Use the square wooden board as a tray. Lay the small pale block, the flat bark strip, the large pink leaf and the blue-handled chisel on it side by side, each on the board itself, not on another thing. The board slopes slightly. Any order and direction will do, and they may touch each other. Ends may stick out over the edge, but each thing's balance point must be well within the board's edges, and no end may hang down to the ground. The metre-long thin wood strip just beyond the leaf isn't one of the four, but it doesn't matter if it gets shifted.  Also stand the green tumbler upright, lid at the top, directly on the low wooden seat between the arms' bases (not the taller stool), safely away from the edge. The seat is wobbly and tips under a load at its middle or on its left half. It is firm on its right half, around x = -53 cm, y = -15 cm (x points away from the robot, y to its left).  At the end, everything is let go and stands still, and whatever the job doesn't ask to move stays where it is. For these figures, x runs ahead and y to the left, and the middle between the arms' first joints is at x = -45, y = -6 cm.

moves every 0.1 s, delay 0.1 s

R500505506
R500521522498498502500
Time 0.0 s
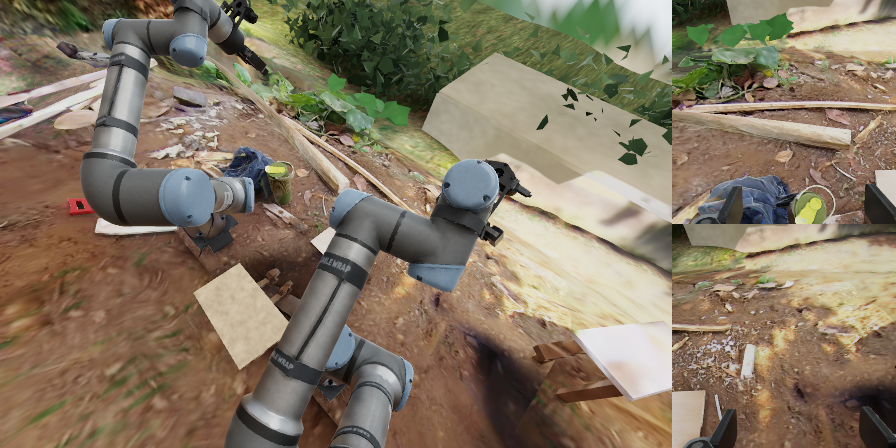C559 R576669349535588531568499426087 L441667490536587533569498428087

R498547545496495505500
R493579569493492508500
R484613588491490511500
R484597573492491509500
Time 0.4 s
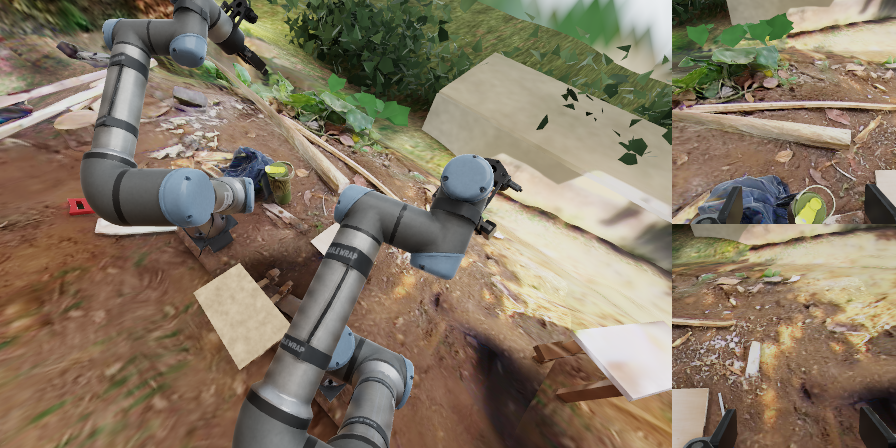C559 R576679358531590529570499429087 L441667490536587533569498428087

R472621577490490511500
R476591554492492508500
R462619556490490510500
R469592540492493507500
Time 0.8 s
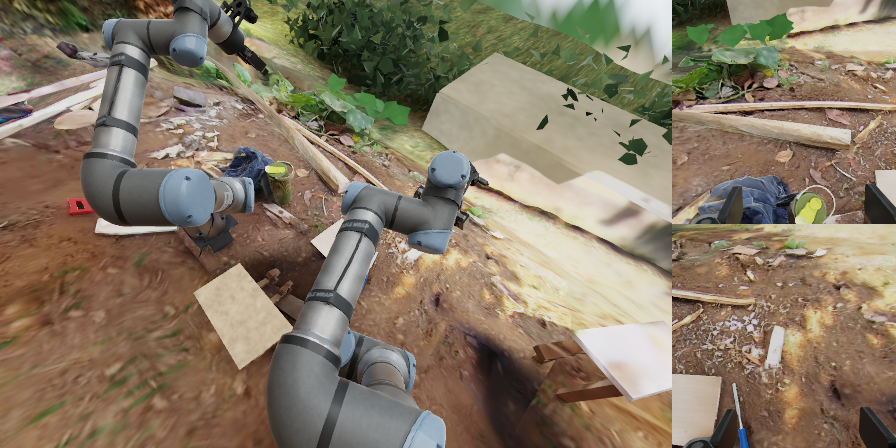C559 R572705376521595525576500435087 L441667490536587533569498428087

R454622539489490509500
R462594527492493507500
R447622521489491509500
R457593512491493507500
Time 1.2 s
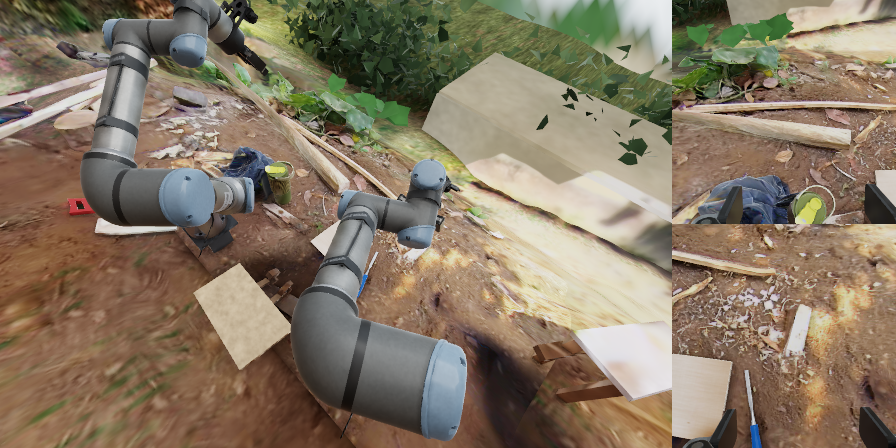C559 R562731386513597518580501440087 L441667490536587533569498428087

R443616502488491508500
R433629487486490509500
R445605485488491507500
R440610470486491508500
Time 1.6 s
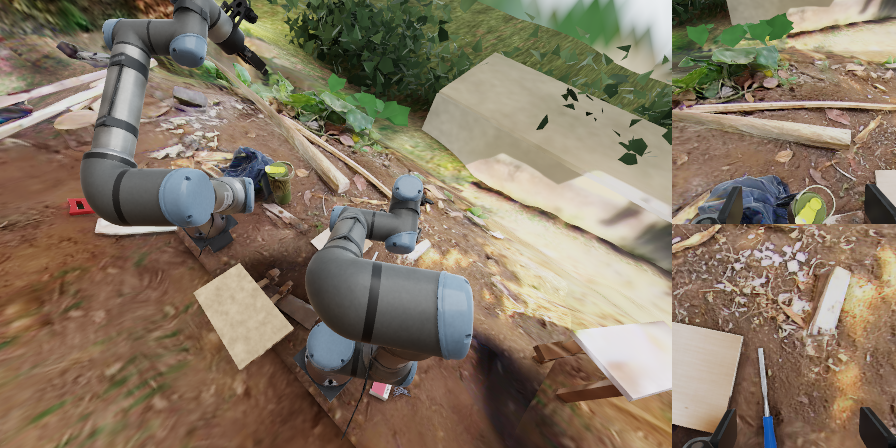C559 R550758388505599510584501446087 L441667490536587533569498428087

R441603459486491507500
R443596450486491507500
R450582449487492506500
R462561456490494504500
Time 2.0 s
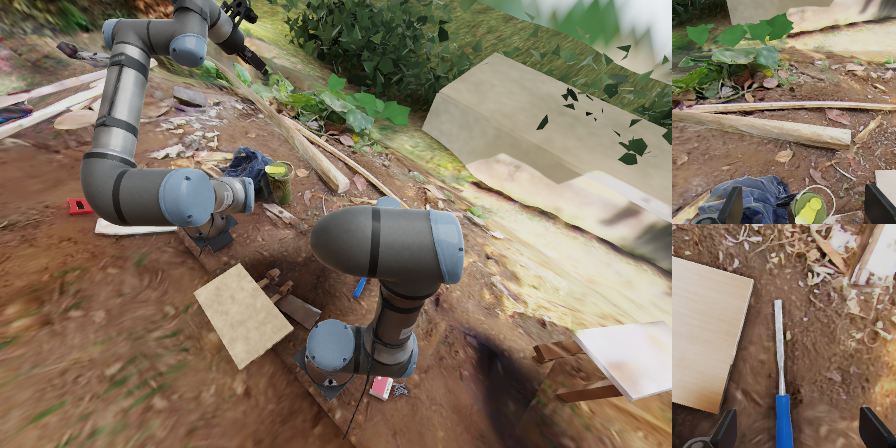C559 R535783380499600498588501453087 L441667490536587533569498428087

R475539469493496503500
R486522481496498502500
R493511490
R496505495
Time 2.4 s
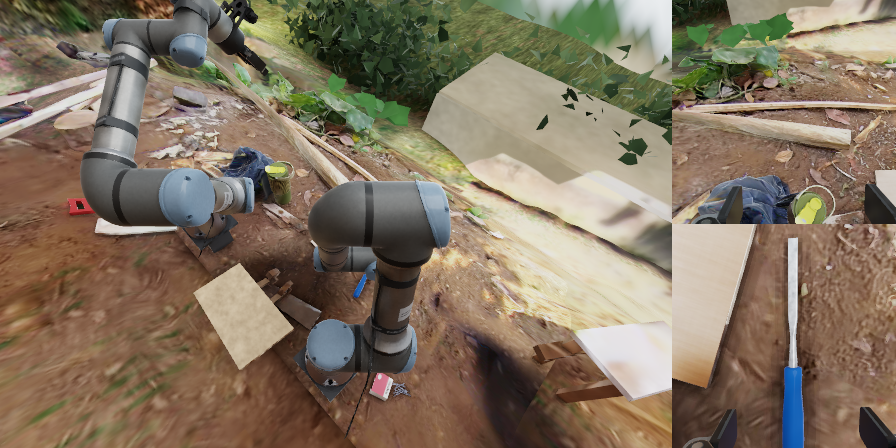C559 R528795371496600492590500456087 L441667490536587533569498428087

R498502498
R499501499
hold
hold
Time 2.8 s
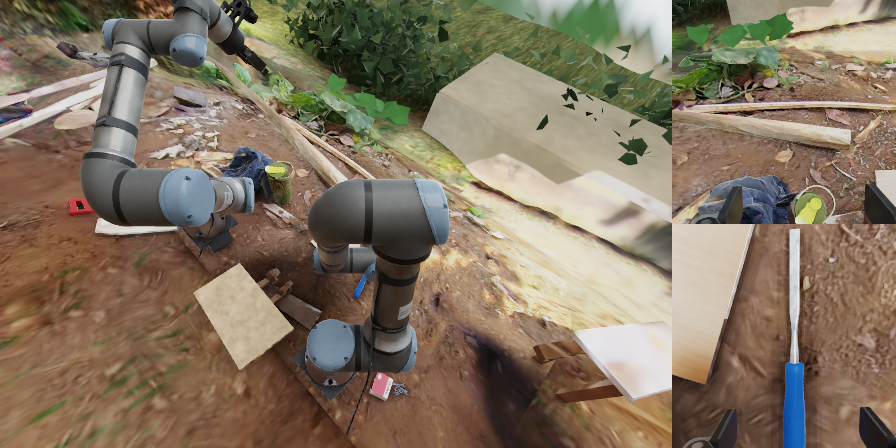C559 R528796371495599491590500456087 L441667490536587533569498428087

hold
R500505501498500498460
R499511501495500497460
R499516501494500497460
R500519500494500497490
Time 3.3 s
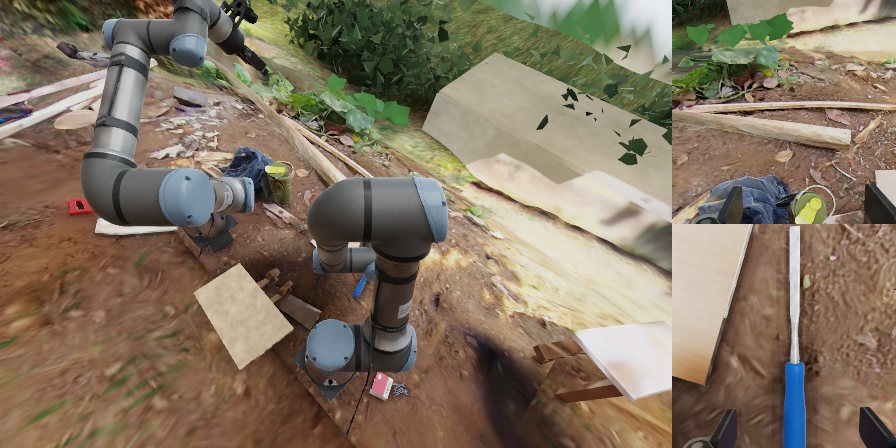C559 R527797370496599490590500456087 L441667490536587533569498428087

R500521499495500498469
R500521498497500498484
R500521498
R500520498
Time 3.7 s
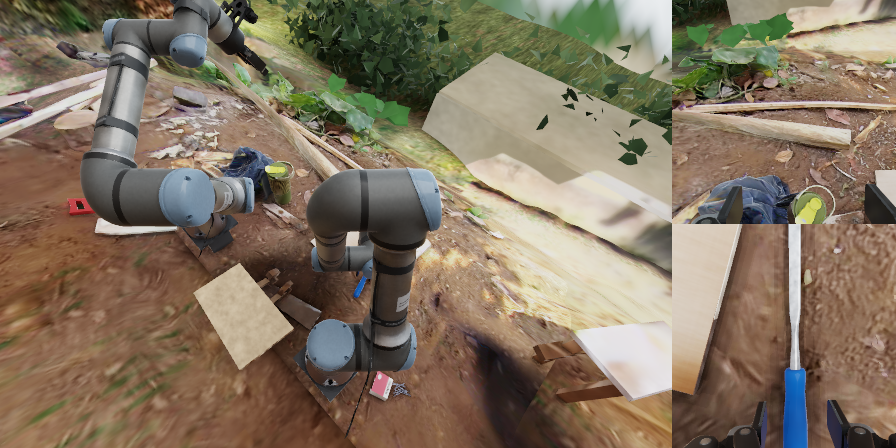C559 R527802370498599485590495456046 L441667490536587533569498428087

R500518498
R500516498
R500514498
R501512499
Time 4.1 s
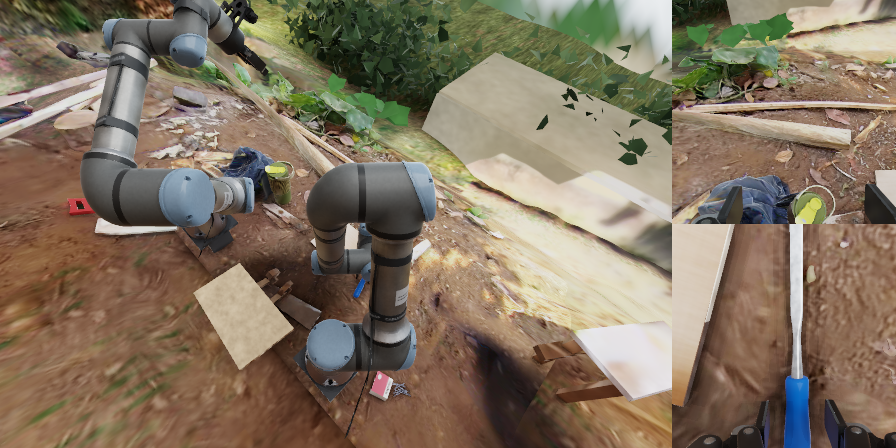C559 R527806370498599485590495456044 L441667490536587533569498428087

R501508499
R501505499
R501503500500500500460
R501501500500500500460
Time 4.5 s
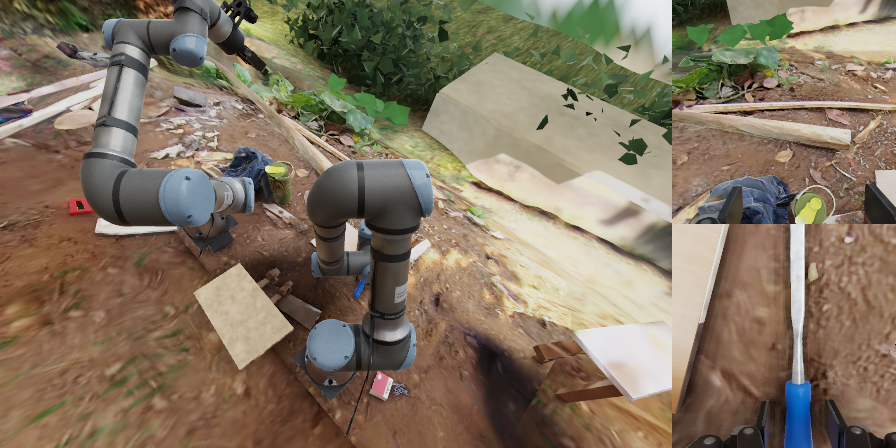C559 R527809369498599485590495456044 L441667490536587533569498428087

R501501500500500500460
hold
R501500501500500500469
R500500501500500500480
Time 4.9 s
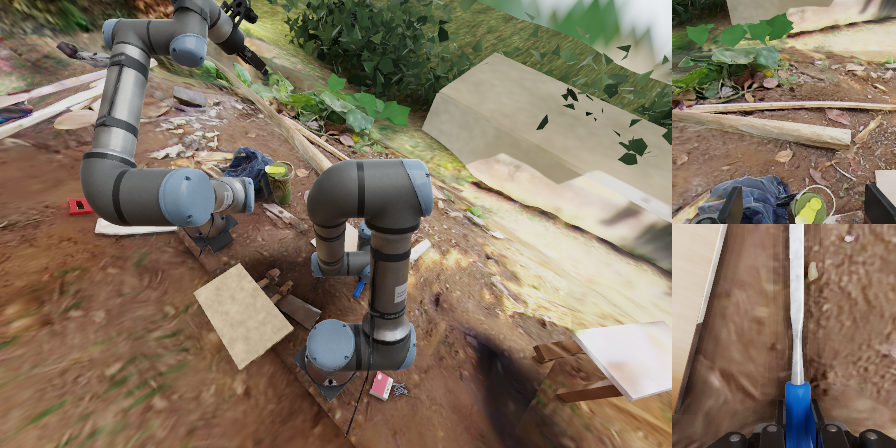C559 R527809369498599484590495456019 L441667490536587533569498428087

R500500501500500500480
R500500500500500500480
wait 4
R500496500
R500492501
R500487501
R500483502
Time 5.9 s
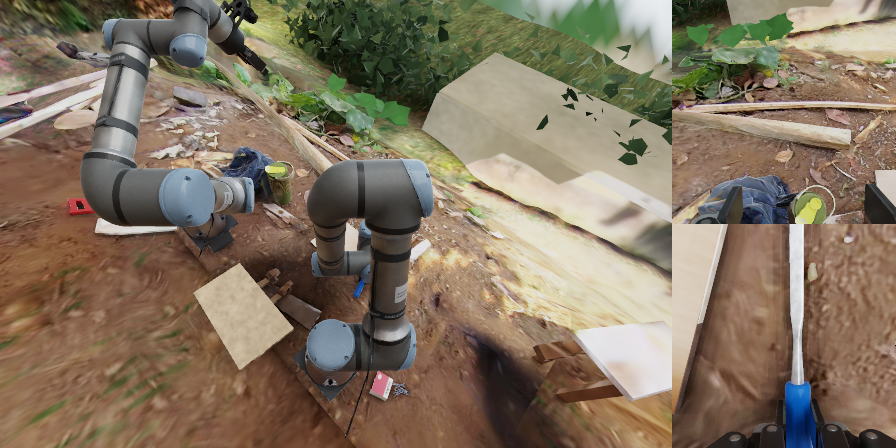C559 R527808369498599484590495456019 L441667490536587533569498428087

R500480502
R500478501
R500477501
R500477501
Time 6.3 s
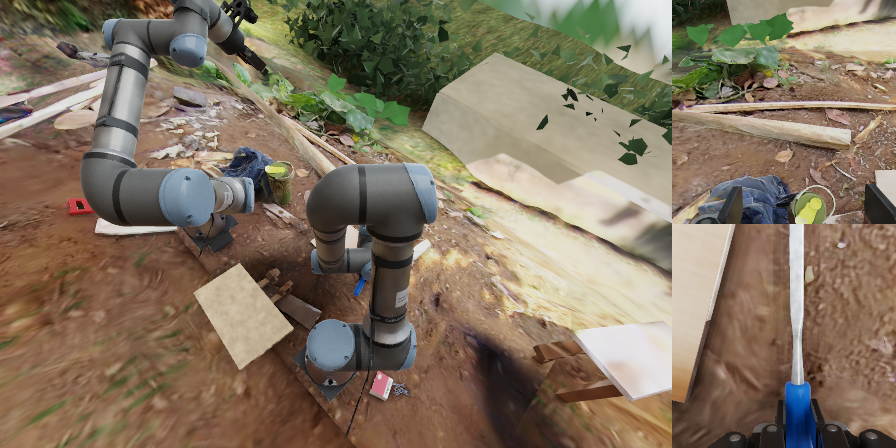C559 R527804370498599484590495456019 L441667490536587533569498428087

R500482500
R500488500
R500493500
R500496500
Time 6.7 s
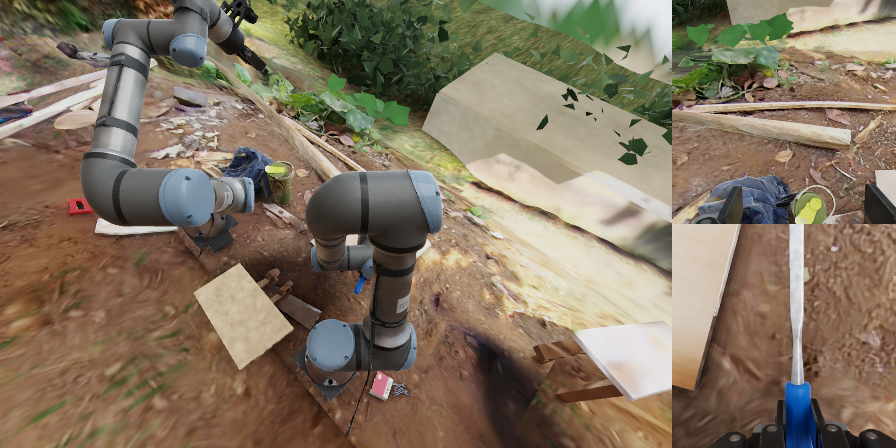C559 R527800370498599484590495456019 L441667490536587533569498428087

R500498501
hold
hold
hold
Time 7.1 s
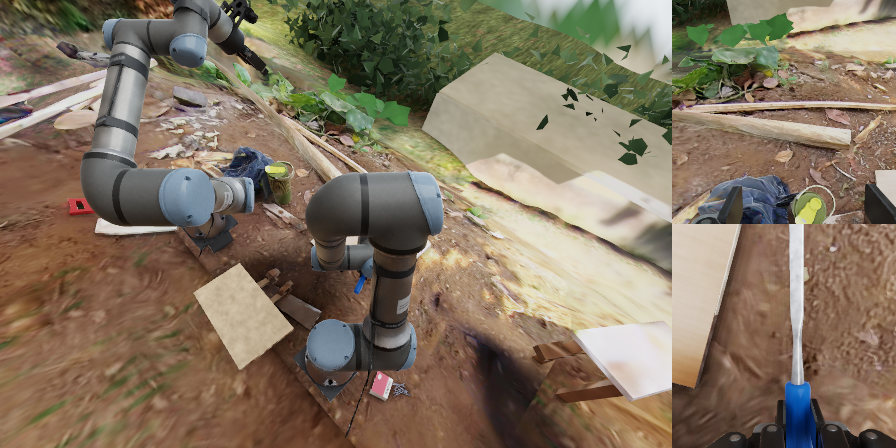C559 R527799370498599484590495456019 L441667490536587533569498428087

hold
R497500507501502500490
R490501524502508499490
R479503546503516499490
R466505566504524499490
R457507578504529499490
R453507578504529499490
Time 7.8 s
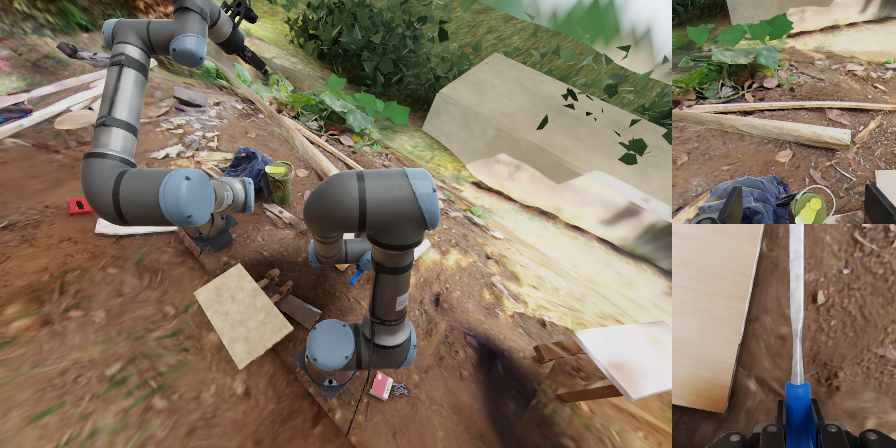C559 R523799379498599487584495446019 L441667490536587533569498428087

R459507565503525499490
R470505545502517500490
R481504526501510500490
R489503513500505500490
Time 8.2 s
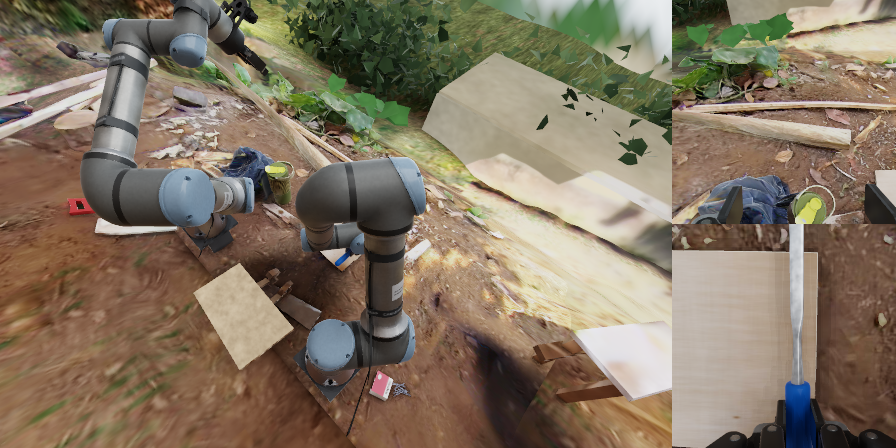C559 R514800396496600491571496430019 L441667490536587533569498428087

R494502506
R497502502
R498502500
R499501500
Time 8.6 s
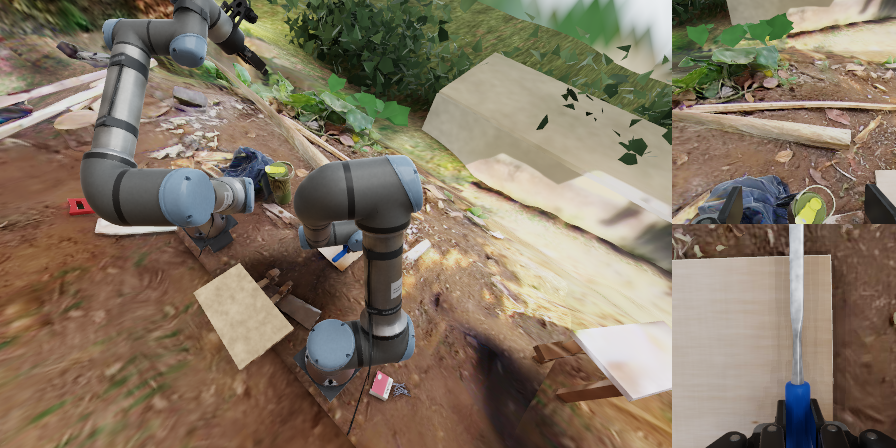C559 R512801398496600491569497428019 L441667490536587533569498428087

R499501499
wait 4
R501505499
R501510499
R501515499
R501518499
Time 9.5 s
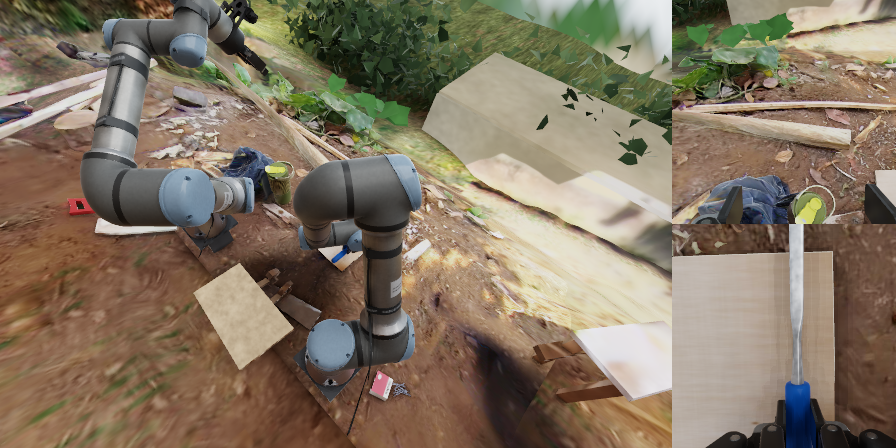C559 R512802398496600491569496428019 L441667490536587533569498428087

R500518499
R500517499
R500515499
R500513499
